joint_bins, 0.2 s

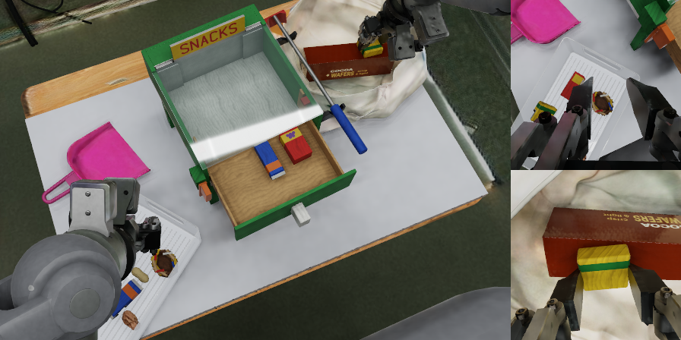R joints 53 60 -144 66 -29 33 8, 621 -402 84, 25 4 -97, 5 100 5, 39. L joints -56 -34 92 -137 -136 23 -52, 389 114 221, 45 -21 -87, -41 -91 0, 30. Camera 107 48 979, 36 -14 -92, -37 -93 0

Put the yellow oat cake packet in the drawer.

128 128 128 129 129 128 127 66 128 128 128 128 128 128 128 90
